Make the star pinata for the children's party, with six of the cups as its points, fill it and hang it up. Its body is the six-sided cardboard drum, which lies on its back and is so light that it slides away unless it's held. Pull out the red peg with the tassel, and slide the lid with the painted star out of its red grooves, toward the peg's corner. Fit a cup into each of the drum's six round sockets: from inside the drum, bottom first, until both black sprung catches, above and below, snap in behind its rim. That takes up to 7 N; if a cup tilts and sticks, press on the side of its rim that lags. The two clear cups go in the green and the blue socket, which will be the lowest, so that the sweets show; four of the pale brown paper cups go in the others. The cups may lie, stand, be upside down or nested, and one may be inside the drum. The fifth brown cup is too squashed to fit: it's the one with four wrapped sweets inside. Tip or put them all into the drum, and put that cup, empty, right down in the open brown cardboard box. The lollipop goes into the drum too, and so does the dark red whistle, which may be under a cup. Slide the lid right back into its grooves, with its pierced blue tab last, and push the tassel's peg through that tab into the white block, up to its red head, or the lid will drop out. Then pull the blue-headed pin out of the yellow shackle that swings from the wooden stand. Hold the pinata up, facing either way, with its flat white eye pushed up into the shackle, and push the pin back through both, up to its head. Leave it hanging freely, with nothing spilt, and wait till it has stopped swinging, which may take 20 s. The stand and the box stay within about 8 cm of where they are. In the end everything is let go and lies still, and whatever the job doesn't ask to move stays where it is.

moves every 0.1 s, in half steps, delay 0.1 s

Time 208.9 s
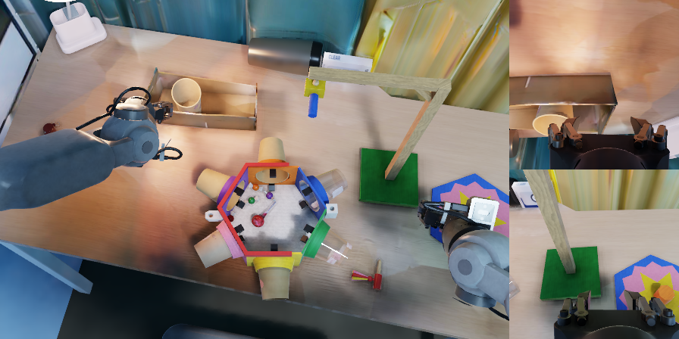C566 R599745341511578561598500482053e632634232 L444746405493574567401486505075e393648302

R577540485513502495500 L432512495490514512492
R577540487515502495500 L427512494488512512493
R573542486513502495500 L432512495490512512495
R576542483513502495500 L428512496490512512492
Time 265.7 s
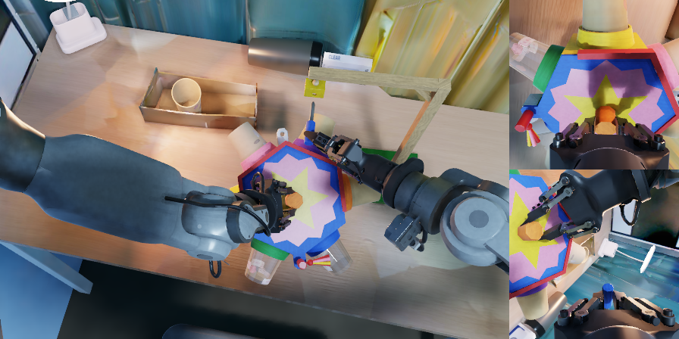C566 R527688352437542566450414506016e632633233 L524727337545579541492458591029e420614315

L505484493527528501490
L504482499530520498490
L505482505534514497490
L511484504534510497490
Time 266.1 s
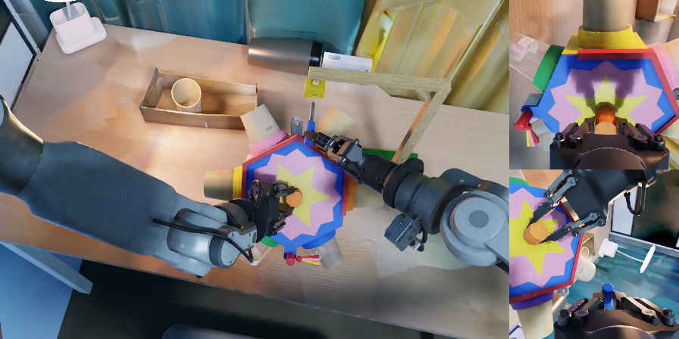C566 R527688352437542566450414506016e632633233 L525723338552569550506439579029e421612315

L509486506536506497490
L513488514538504495490
L514494518536502495490
L512500528536500497490
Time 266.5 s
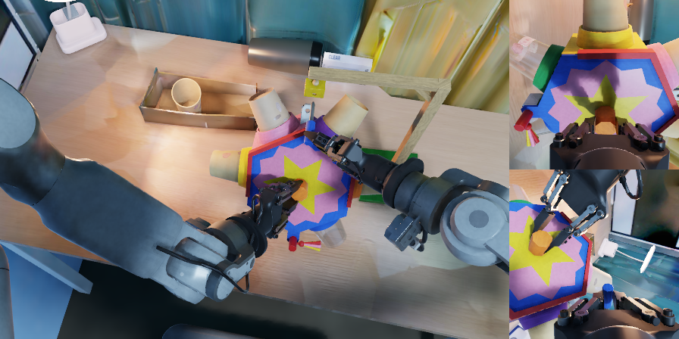C566 R527688352437542566450414506016e632633233 L527720341557552564507419559029e427618317

L511504535538500497490e543552510
L507512535538500495490e542562506
L505520536538500495490
L503524538536500497490
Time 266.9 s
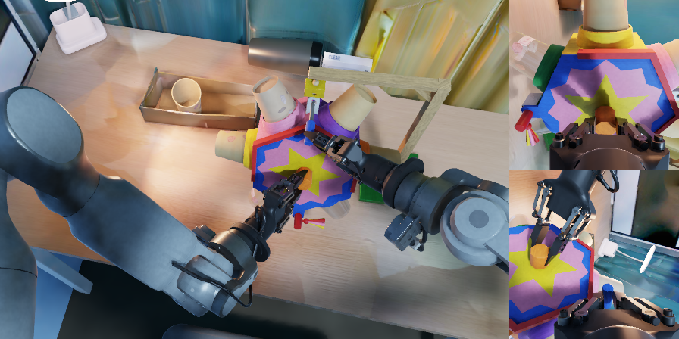C566 R527688352437542566450414506016e632633233 L529720348558530576503406534029e434630319

L503522536532500498490
L502514530526498497490e498564490
L503512524520498498490e488558490
L500508522516498497490
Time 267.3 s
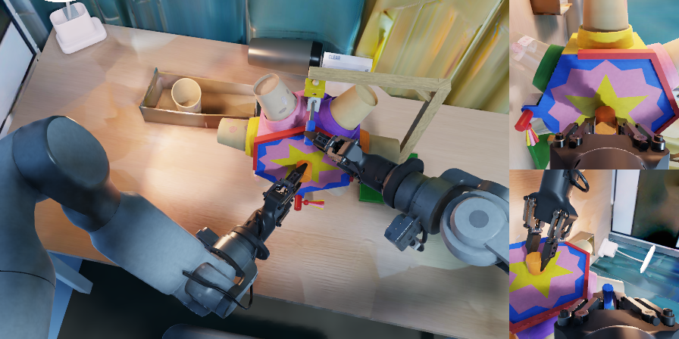C566 R527688352437542566450414506016e632633233 L530725353559512580502401514029e437643318

L502502520514498497490
L503502516510500498490
L506502511510500498490e486532491
L504502511510500498490e481536487
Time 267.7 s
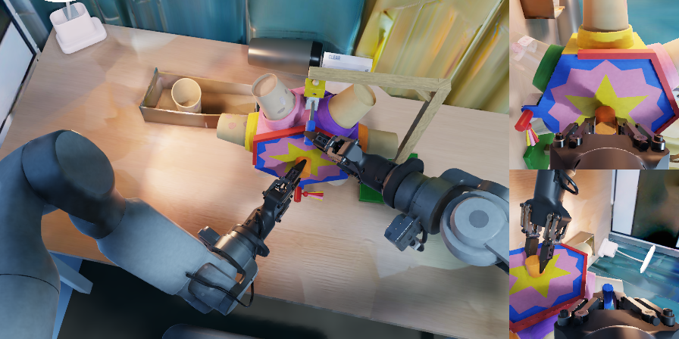C566 R527688352437542566450414506016e632633233 L530726356559505581500400506029e437650317

L499506515507498497490
L501500514508498498490
L502496510
L505494503e491508496
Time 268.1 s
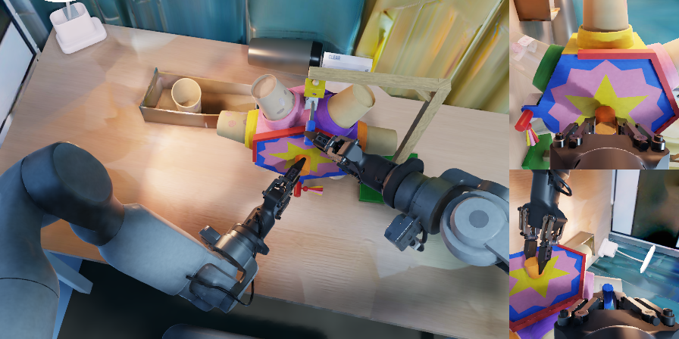C566 R527688352437542566450414506016e632633233 L530728358558501581500400501029e435655315

L504494501e491508496
L501498504
L501496504
L501496504
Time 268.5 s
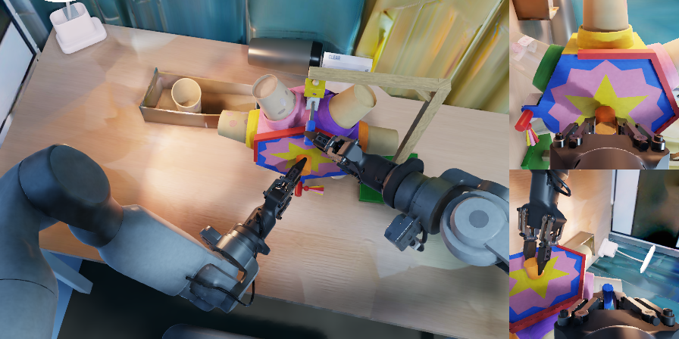C566 R527688352437542566450414506015e632633233 L530727358558500581500400500029e434656314

L500496502
L500494502
L502494502
L502494502
L502494502
L502494502
L502494502
L502496502
L502496502
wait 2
L500492500
L500488500502500498490
L500486500
L500486500
L500484500e484496499
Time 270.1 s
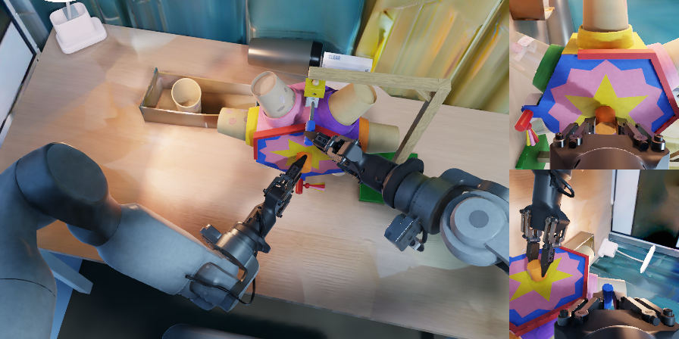C566 R527688352437542566450414506015e632633233 L530725358558499581499400500029e434655315

L500484500e484496499
L498488500
L500488500
L498486502
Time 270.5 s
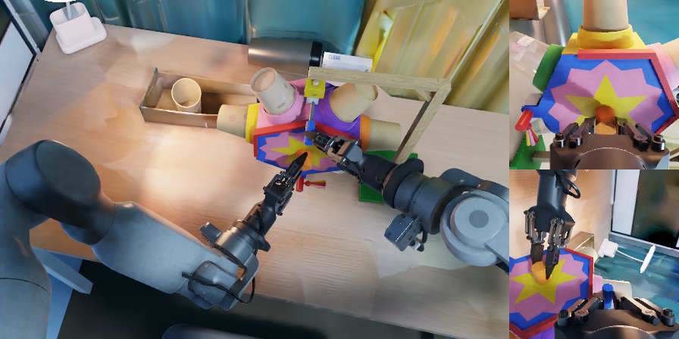C566 R527688352437542566450414506015e632633233 L530722358558499581498400499029e431654315

L498486502
L498492500
hold
hold
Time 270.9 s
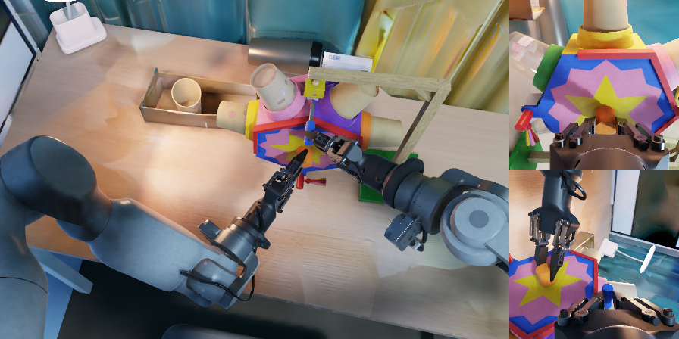C566 R527688352437542566450414506015e632633233 L530720358558499581498400499029e431652315

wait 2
R502500508498498500490
R503500516498496498490
R504498522
R502494522
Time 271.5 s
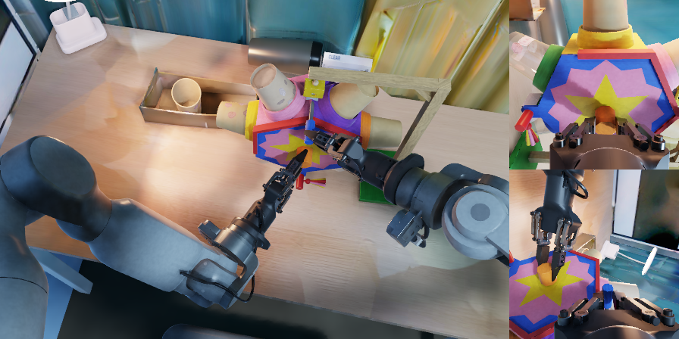C566 R527689353436543564449414507015e631633235 L530720358558499581498400500029e431652315

R502496520
R502496520
R504496520
R506498521
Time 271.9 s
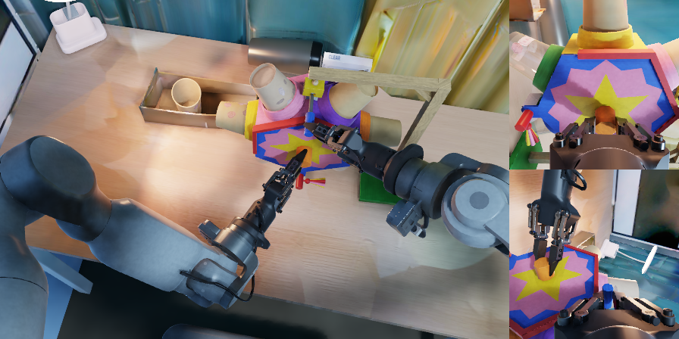C566 R527689357436543564449414506015e631633237 L530720359558499581498400500029e431652315

R505500524
R505500524
R504500522
R504498520
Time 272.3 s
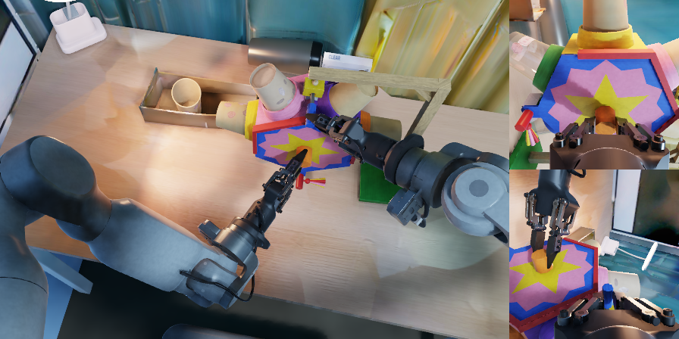C566 R528688361436543564449414506015e630633240 L530720359558499581498400500029e431652315

R503500518
R502500512
R502500510
R502500510
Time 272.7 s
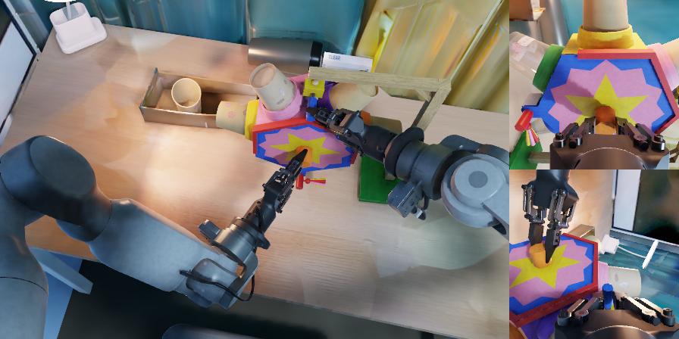C566 R528688364436543564449414506015e629633242 L530720359558499581498400500029e431652315

R502500512
R502500512
R502500510
R501500506
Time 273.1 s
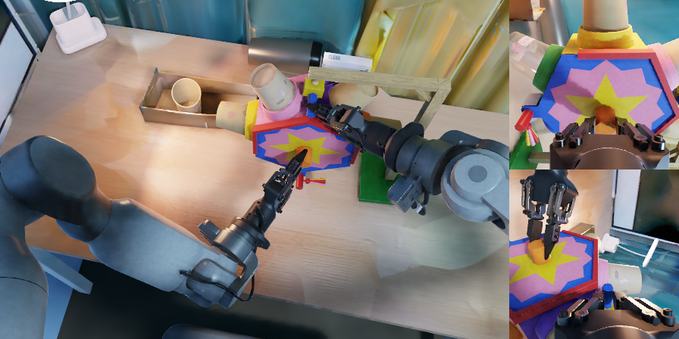C566 R528688365436543564449414506016e629633243 L530720359558499581498400500029e431652315

R503500504
R503500504
R503500504
R503500504
R503500504
R503500504
R503500504
R503500504
R505500503
R505500503
R505500503
R505500503
R505500503500500500516
R502500502500500500516
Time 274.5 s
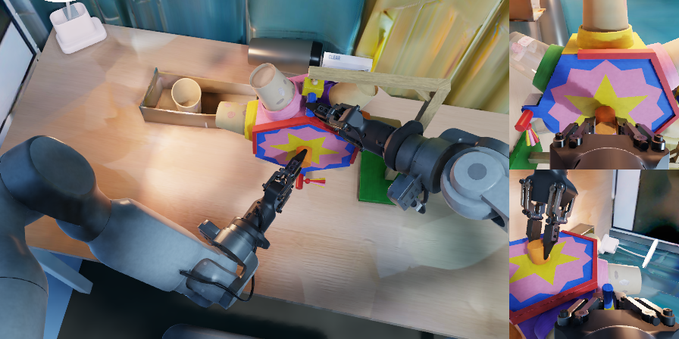C566 R528688366436543564449414506016e628633244 L530720359558499581498400500029e431652315

R502500502500500500514
R495498497
R495498497
R495498495
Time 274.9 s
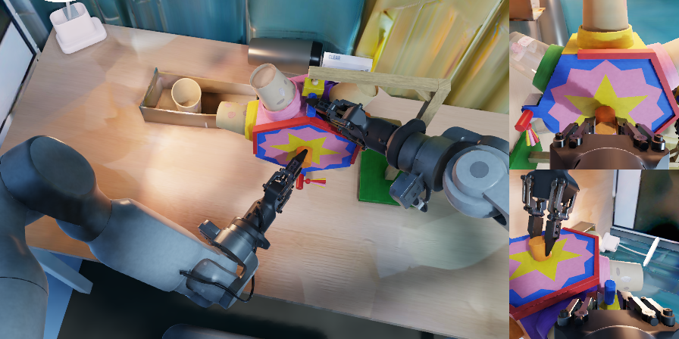C566 R529689367436543564449414506031e629633243 L530720358558499581498400499029e431652315

R495498495
R507490484 L500502500
R519482472 L500504498
R534478465 L500502498500500500540
R540476464 L500502500500500500540
R552478463502502500515 L500502502500500500536
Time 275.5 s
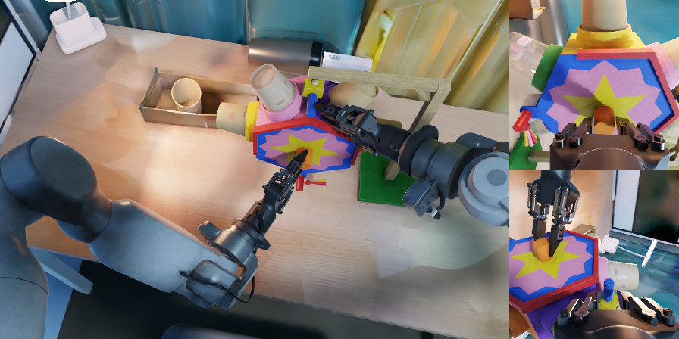C566 R534686361436543563449414506031e631632237 L530720358558498581498400499043e431653315

R560478464502502500515 L498504502498500500517
R550482472500500500510 L498504502
R550482474500500500507 L487504486
R557480470502500502505 L474504470
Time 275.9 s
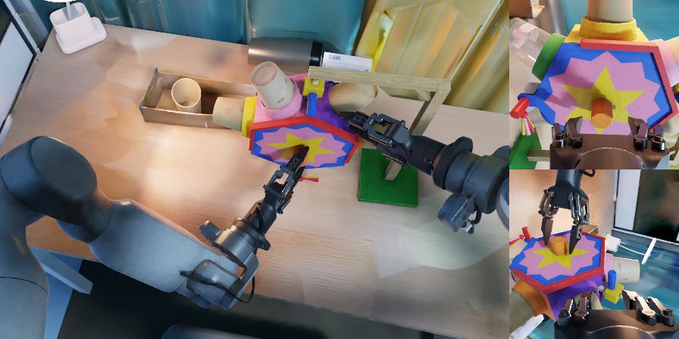C566 R544683355436543563449414507046e633630226 L530719358559498581498400499070e430653315

R554482475 L476508470
R530490488 L463512466
R507494497 L450508463
R497496496 L450514465
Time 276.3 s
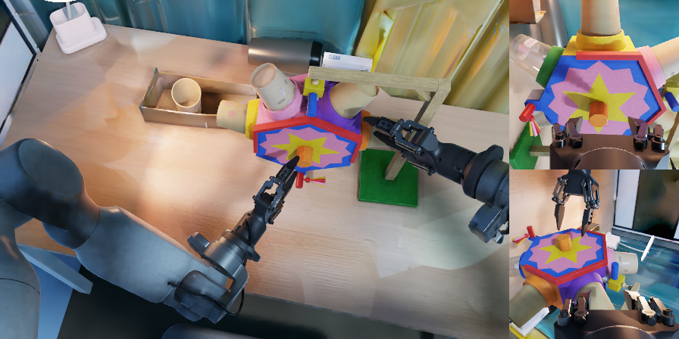C566 R552680351436542564449414506050e634630219 L524719352559497581497400499070e426653314

R497498496 L460510473
R498498498 L462508481
R498498498 L463508487
R498498498 L471506489
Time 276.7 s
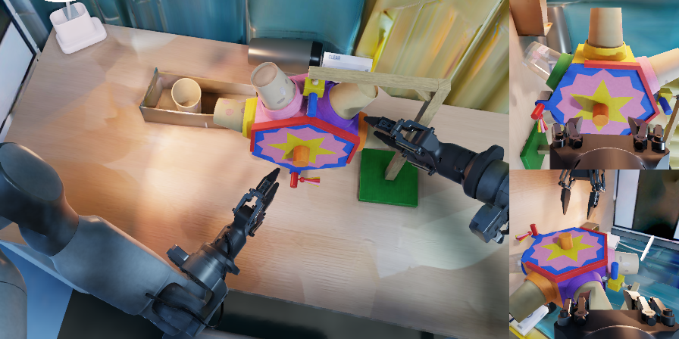C566 R552680351436542564449414506050e634630219 L516720347559498581498400499070e420653313

R498498498 L478506492
L480506494
L483504495
L485504497
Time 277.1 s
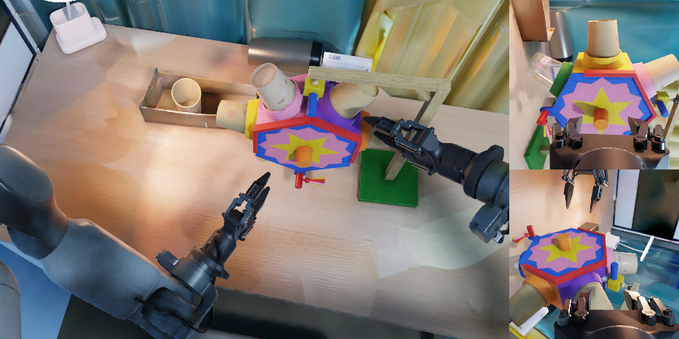C566 R551680351436542564449414506050e634630219 L512720345559498581498400499070e417652312

L487504498
L487506496e484504493
L487504496e484504493
L489508498
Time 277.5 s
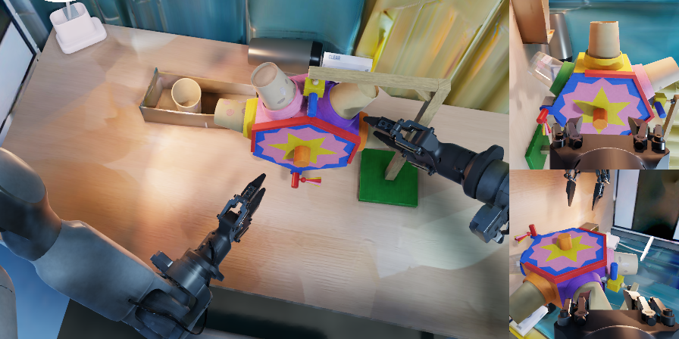C566 R551680351436542564449414506050e634630219 L510719344559498581498400499070e415652311

L496506499
L496506499
L496506499
L496506501
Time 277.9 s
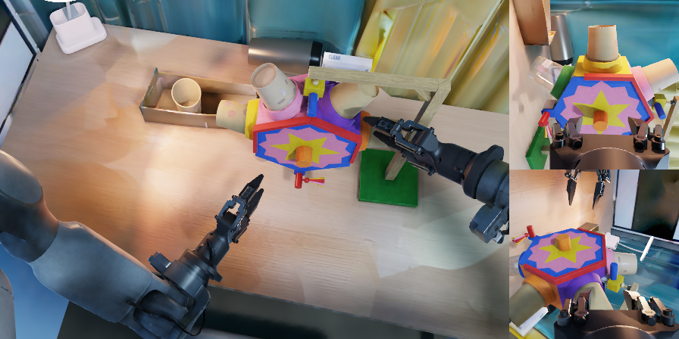C566 R551680351436542564449414506050e634630218 L509720344559498581498400499070e414652311

L496506501
L496506501
L496506501
L496506501
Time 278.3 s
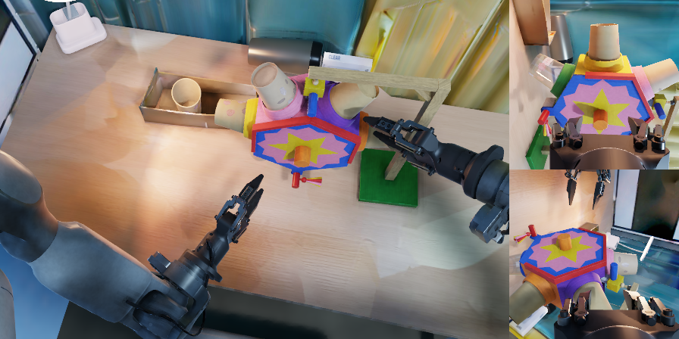C566 R551680351436542564449414506050e634630218 L509720344559498581498400499070e414652311

L498506500
L500504500
hold
hold
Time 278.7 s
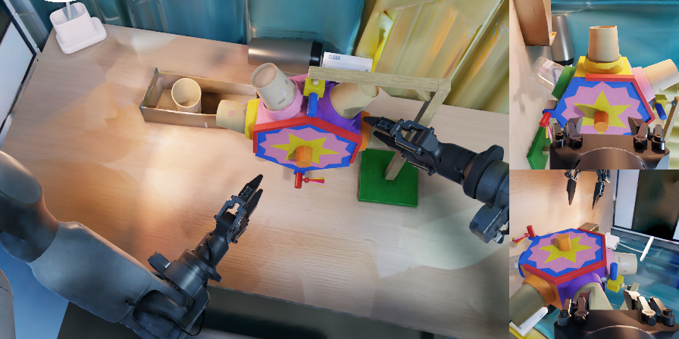C566 R551680351436542564449414506050e634630218 L509720344559498581498400500070e413652311

hold
hold
hold
hold
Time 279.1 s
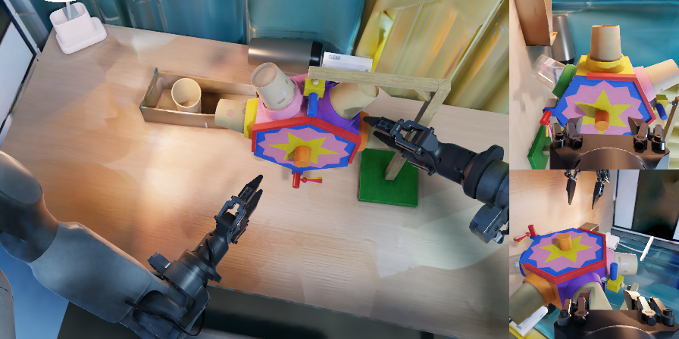C566 R551680351436542564449414506050e634630218 L509720344559499581498400500070e413652311

hold
hold
hold
hold
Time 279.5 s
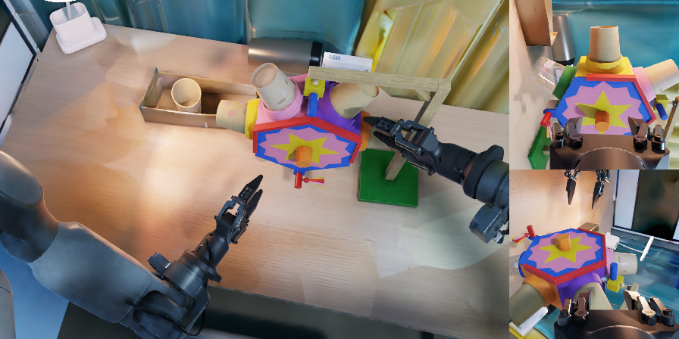C566 R551680351436542564449414506050e634630218 L509720344559499581498400500070e413652311

hold
hold
hold
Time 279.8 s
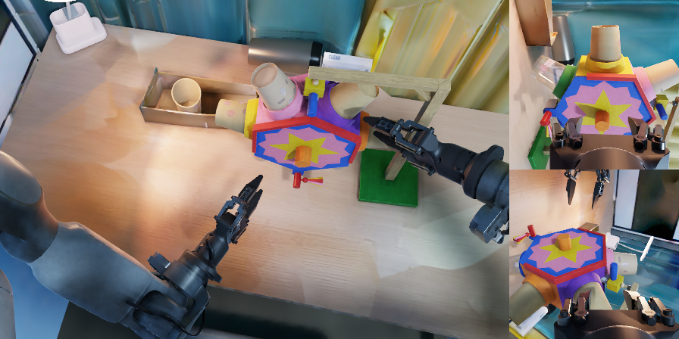C566 R551680351436542564449414506050e634630218 L509720344559499581498400500070e413652311

hold
hold
hold
hold
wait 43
done
